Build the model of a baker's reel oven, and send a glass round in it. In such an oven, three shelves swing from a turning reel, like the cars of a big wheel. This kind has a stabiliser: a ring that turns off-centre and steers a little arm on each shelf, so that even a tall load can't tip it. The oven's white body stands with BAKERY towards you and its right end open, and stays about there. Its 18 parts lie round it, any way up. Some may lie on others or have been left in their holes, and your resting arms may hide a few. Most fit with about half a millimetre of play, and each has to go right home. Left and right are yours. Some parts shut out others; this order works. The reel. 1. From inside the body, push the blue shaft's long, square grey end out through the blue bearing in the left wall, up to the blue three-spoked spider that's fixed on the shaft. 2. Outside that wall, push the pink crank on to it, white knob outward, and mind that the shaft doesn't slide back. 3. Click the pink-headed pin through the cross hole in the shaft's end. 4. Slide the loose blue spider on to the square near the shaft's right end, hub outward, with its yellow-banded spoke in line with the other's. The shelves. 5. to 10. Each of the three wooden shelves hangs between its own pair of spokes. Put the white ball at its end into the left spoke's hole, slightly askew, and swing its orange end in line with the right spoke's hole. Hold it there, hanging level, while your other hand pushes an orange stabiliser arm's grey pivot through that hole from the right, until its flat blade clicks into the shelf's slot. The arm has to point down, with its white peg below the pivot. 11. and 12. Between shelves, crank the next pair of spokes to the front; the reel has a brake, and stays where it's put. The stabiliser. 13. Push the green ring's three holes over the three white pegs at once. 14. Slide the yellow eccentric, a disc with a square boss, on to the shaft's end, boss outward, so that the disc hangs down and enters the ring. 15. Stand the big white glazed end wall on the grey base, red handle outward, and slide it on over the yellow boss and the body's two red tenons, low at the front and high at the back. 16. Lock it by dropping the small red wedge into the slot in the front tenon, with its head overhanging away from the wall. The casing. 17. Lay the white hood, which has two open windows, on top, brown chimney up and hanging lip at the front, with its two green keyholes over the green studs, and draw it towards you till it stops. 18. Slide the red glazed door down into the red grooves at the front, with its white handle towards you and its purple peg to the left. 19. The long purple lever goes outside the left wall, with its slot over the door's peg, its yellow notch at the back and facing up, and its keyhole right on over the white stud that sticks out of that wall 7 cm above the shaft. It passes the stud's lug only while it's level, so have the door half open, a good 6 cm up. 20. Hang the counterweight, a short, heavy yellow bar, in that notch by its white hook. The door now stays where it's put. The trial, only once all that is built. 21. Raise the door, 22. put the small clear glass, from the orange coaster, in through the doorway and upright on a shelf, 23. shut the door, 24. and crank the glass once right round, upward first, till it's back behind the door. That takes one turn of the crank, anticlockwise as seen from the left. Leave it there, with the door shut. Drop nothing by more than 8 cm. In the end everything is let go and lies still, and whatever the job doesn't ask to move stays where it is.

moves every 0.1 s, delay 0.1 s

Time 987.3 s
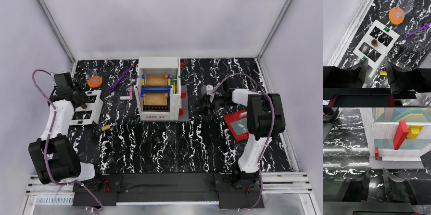C558 R535720383405530503503498600034 L399704384472574561584488553052

R500492498501500503500 L490508517511488502500
R500493499 L492507514508491501500
R500494499 L493506511507492501500
R500496499 L493505509507493502500
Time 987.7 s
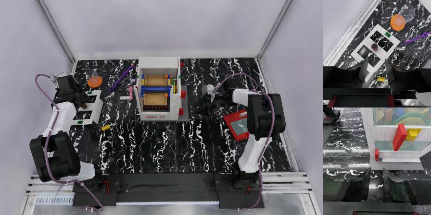C558 R535719383404527503503498600034 L397707387467570563580485559052

R500498498 L494506507506493502500
L494509506505493501500
R500503498 L495508507505494501500
R500504498 L495508507505494501500
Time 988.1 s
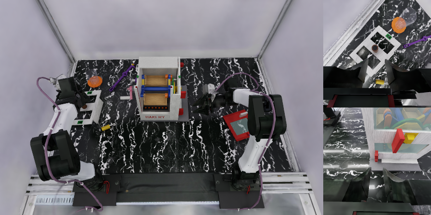C558 R535717383404526503503497600034 L396709388464568564577483561052

R500503499 L495505506505495502500
L496502505504496502500
L496499505504497502500
L497499505503497502500
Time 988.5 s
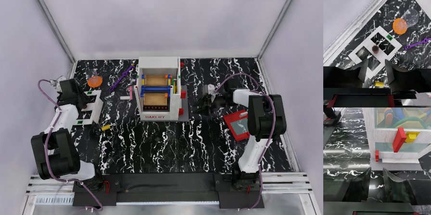C558 R535718383404526503503497600034 L396711388463567564575482563052

L497500504503497502500
L497500503502497502500
L498500503502498502500
L498500502
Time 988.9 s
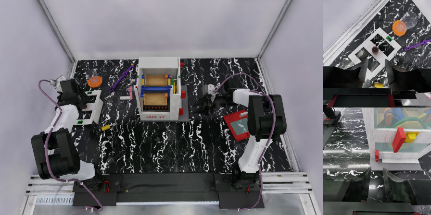C558 R535718383404526504503497600034 L396711389461565565575481564052

hold
hold
hold
hold
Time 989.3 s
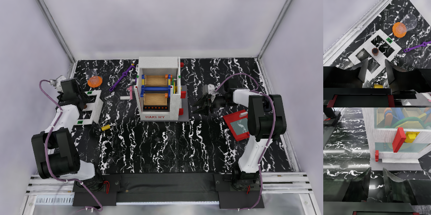C558 R535718383404526504503497600034 L395711390459564565574481565052

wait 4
L497502506503501500500
L493504513506502501500
L492515515505501501500
L492521515503501500500
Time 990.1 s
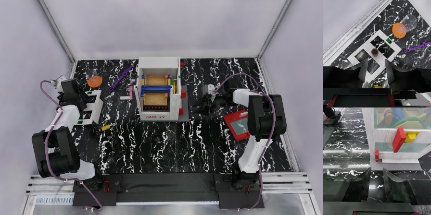C558 R535718383404526504503497600034 L395712391459563566574481564052

L492521513
L492516511502501500500
L492511510
L493507509502501500500
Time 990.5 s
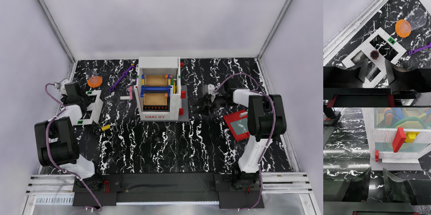C558 R535718383404526504503497600034 L394721394460564565574481564052

L494506508
L494506506
L494505505501501500500
L494505505
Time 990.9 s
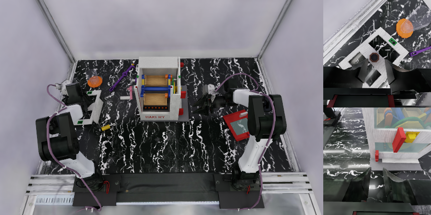C558 R535718383404526504503497600034 L393724395460564565574481564052

L495506504500501500500
L495505503
L496502502
L495498502
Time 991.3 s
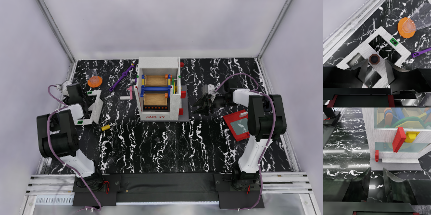C558 R535718383404527504503497600034 L393727396460565565574481565052

L495497502
L496497501
L496497501
L496497501
L498498501
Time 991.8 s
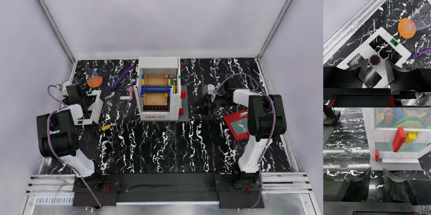C558 R535718383404527504503497600034 L392727396460565565574481564052

L499498501
L500498501
L500498501
hold
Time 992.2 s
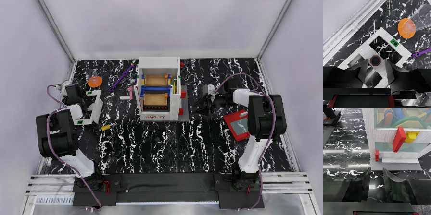C558 R535718383404527504503497600034 L392727396461565566575481564052

hold
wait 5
L500499501500499500460
L500499501500499500460
L500498501500499500460
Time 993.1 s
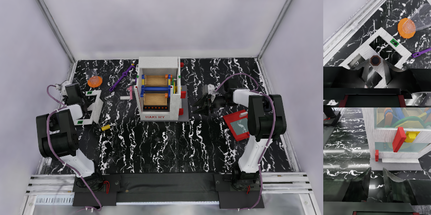C558 R535718383404527504503497600034 L392727396461565566575481564034

L500499501500499500475
L500499500500499500475
L500499500500499500475
hold
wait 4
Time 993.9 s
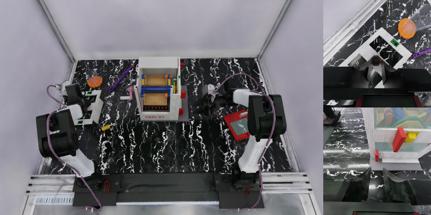C558 R535718383404527504503497600034 L392727396461565565574481564026

hold
hold
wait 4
L497496486494496500490
L494493472487490500490
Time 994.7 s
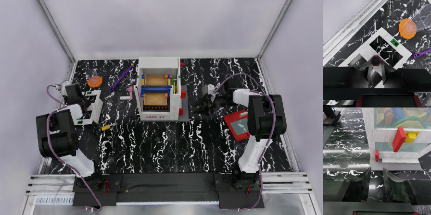C558 R535718383404527504503497600034 L392727396460565565574481565026

L498478476487487504490
L504465484490487507490
L514453505498492511490
L521447520504497512490
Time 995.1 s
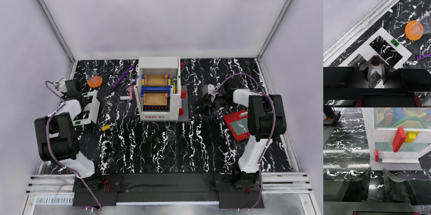C558 R535718383404527504503497600034 L391720392451568554568491573026

L525452529509505510490
L527457534512511507490
L529462534514516503490
L532459537517521501490
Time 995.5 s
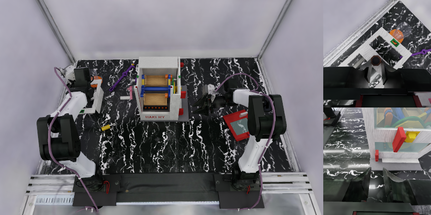C558 R535718383404527504503497600034 L399707401449560561572492569026

L537453538519524498490
L541448537521527495490
L543440533523528495490
L544435529524529495490
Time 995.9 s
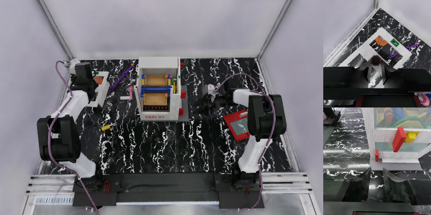C558 R535718383404527504503497600034 L407699409462554575582483554026

L544430524524530497490
L544427521525530499490
L544423516525530500490
L544421512525530502490
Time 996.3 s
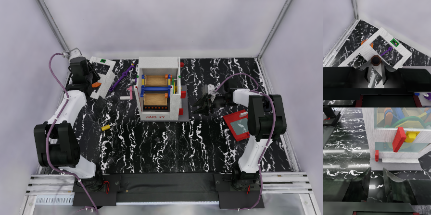C558 R535718383404527504503497600034 L415685415481542589591473532026

L535437508520524502490
L535435504521524503490
L536434500521525504490
L540427495523527505490
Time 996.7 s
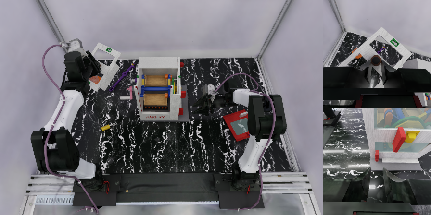C558 R535718383404527504503497600034 L422671417499529596595470511026

L533435496520522505490
L533431492522522505490
L535433488521523507490
L540433484521526509490
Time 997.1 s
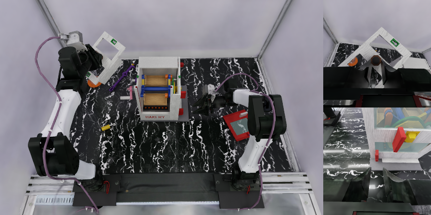C558 R535718383404527504503497600034 L429658416514517598596472491026

L545438481518527511490
L550445478514527513490
L556466480506526514490
L559486483499524514490
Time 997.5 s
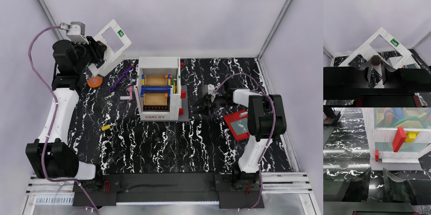C558 R535718383404527504503497600034 L438642413532506595594482470026

L547501487496519512490
L544517493492516511490
L542528499488513512490
L544531501488512511490
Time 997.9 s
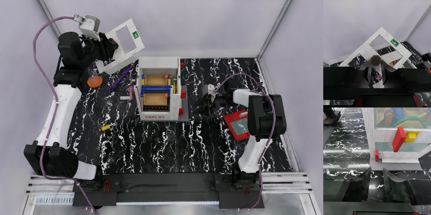C558 R535718383404527504503497600034 L452638409546512588589490455026

L548529500489512511490
L545527498490511511490
L536519498493509509490
L535516498495509508490
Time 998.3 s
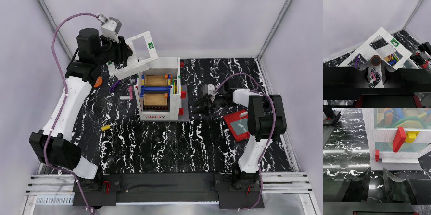C558 R535718383404527504503497600034 L466646409553528580584492447026

L534517497495509507490
L534517496495510507490
L535518495495510508490
L532521493495510508490
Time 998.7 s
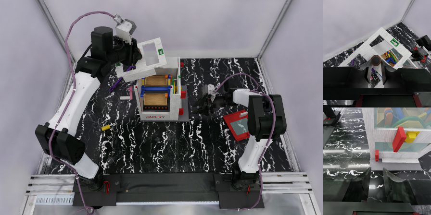C558 R535718383404527504503497600034 L475650408556536574581494442026

L530521491495510509490
L530520490495510509490
L531518490496510508490
L532516491497510507490
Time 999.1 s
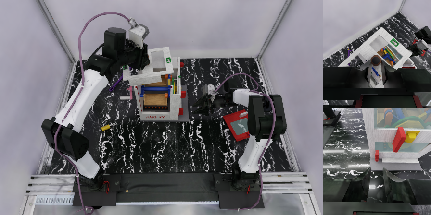C558 R535718383404527504503497600034 L483655405558546568577496436026

L530514491498510506490
L525511494499509505490
L520510497500507503490
L516511499501506501490
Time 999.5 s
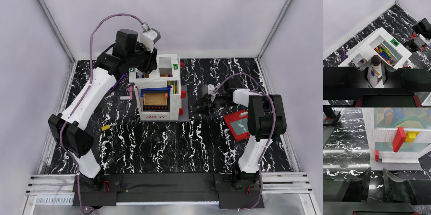C558 R535718383404527504503497600034 L490659402559551562573498432026

L514509500502505500490
L512511500501505500490
L511514500501505500490
L510516500501505500490
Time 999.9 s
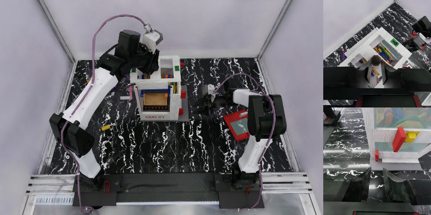C558 R535718383404527504503497600034 L491660402559552561572499431026

L510516500501505499490
L510514500502504499490
L509512499501504499490
L508509497501504499490
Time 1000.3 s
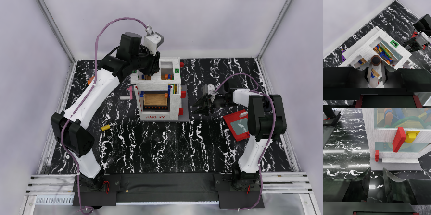C558 R535718383404527504503497600034 L492663403560552561572499431027

L506507496500504500490
L506507496500504500490
L506507495500504500490
L506507495500504500490
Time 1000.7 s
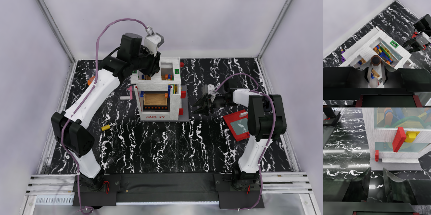C558 R535718383404527504503497600034 L492664403560552561572499431026

L506506496500504500490
L504505495500504500490
L503503495499503500490
L502502496
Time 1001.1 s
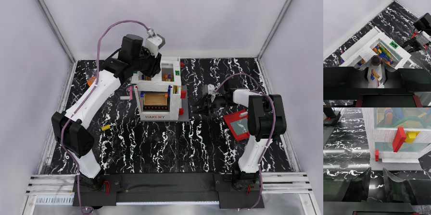C558 R535718383404527504503497600034 L494665403561551561570500429026

L501501497
L501501497
L500501497
L500501497
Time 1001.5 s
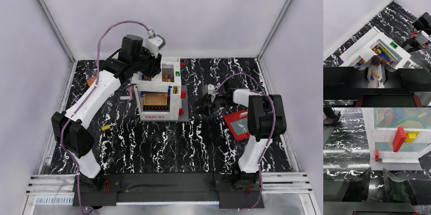C558 R535718383404527504503497600034 L494665403562551560570500428026

L500501498
L499501498
L499501498
hold
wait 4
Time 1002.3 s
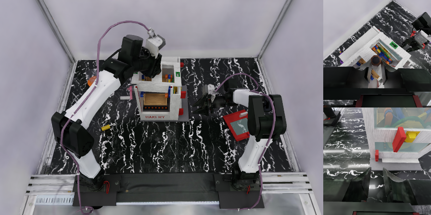C558 R535718383404527504503497600034 L494665402562551559569500428026

hold
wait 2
R500498515501502503465 L503492503502500498490
R499497531502505505465 L506484506504500496490
R499495543503507508477 L508478509506501495490
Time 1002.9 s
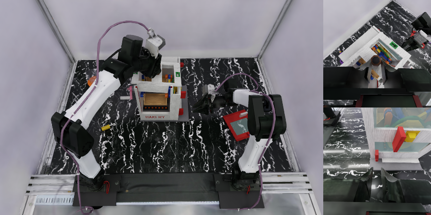C558 R535719383404527504504498600011 L494665402562552559569499428026

R498483552505508511500 L510473510510501491490
R498472555507507514500 L513470512513502488490
R499465554508506515500 L514469513516502485490
R496461553505505514500 L509475511515502486490
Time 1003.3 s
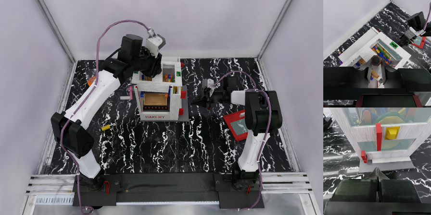C558 R534720395403520512512501599000 L495665402564550558568498427026

R493458553501504511500 L504478508514501487490
R491455552500504509500 L500479506513500488490
R486454550497505505500 L498481507511499490490
R484461544493506503500 L498483508509498493490
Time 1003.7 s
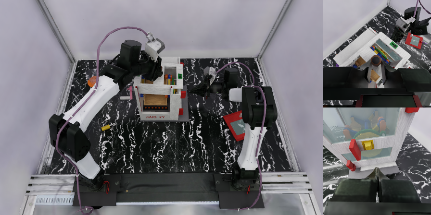C558 R533713409402511518518506598000 L496667400568545558566497425026

R482470539490506501500 L498485510507498495490
R485480529491506500500 L498486510506498495490
R488488523490506499500 L498486510506498495490
R490491520490507499500 L498486510506498495490
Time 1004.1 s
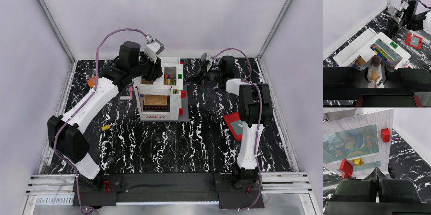C558 R528705419402510520521513597000 L496667400568544559566497425026

R490489521492506499500 L498486510506498495490
R489487520494506499500 L498486510506498495490
R490487517496505499500 L499485509506498495490
R492488516497505499500 L499485509506498496490
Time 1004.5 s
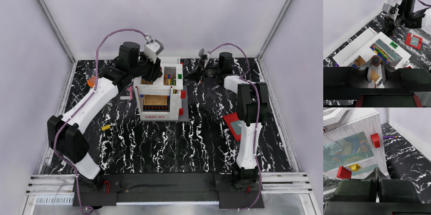C558 R526704423403513522524522595000 L495667400568544559566497425026

R492488515498504499500 L500485508506498497490
R493488516498504499500 L501487507505499497490
R492488515498504499500 L501490504504499498490
R493489513500504499500 L501494503
